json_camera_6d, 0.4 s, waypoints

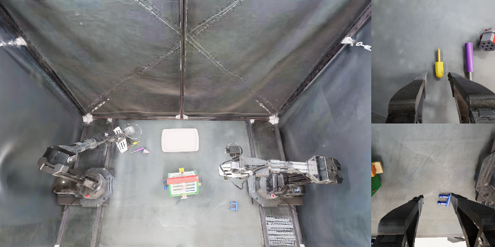R 225 262 1076, -3 44 90, 100 1 3, 37. L -320 112 1289, 44 19 88, 42 82 -39, 30. Camera 1243, 3 -44 -90
{"right": {"position": [0.225, 0.262, 1.076], "rotation": [-0.007, -0.898, 0.439, 1.000, 0.006, 0.028], "gripper": 0.037}, "left": {"position": [-0.320, 0.112, 1.289], "rotation": [0.794, -0.541, -0.277, 0.422, 0.819, -0.389], "gripper": 0.030}}

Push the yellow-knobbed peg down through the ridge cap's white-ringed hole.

{"right": {"position": [0.226, 0.262, 1.076], "rotation": [-0.006, -0.898, 0.440, 1.000, 0.006, 0.027], "gripper": 0.038}, "left": {"position": [-0.311, 0.116, 1.298], "rotation": [0.798, -0.532, -0.283, 0.410, 0.824, -0.392], "gripper": 0.029}}
